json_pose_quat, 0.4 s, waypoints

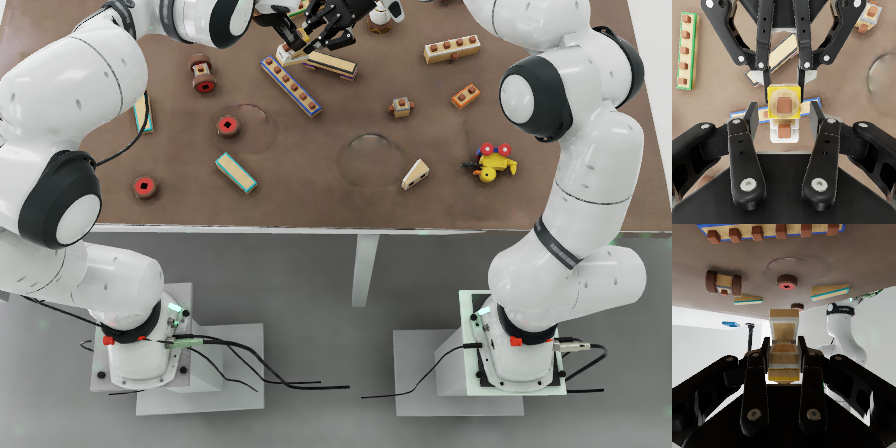R 513 51 172, -44 77 -46, -86 -51 -5, 32. L 499 71 212, 23 -30 -92, -86 -51 -5, 51. Camera -275 -21 1153, 36 0 -93, 1 -100 0
{"right": {"position": [0.513, 0.051, 0.172], "rotation": [0.276, -0.750, 0.409, 0.441], "gripper": 0.032}, "left": {"position": [0.499, 0.071, 0.212], "rotation": [0.074, 0.849, -0.491, 0.181], "gripper": 0.051}}

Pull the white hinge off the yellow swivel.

{"right": {"rotation": [0.274, -0.750, 0.410, 0.442], "gripper": 0.000}, "left": {"position": [0.503, 0.065, 0.213], "rotation": [0.074, 0.849, -0.491, 0.179]}}
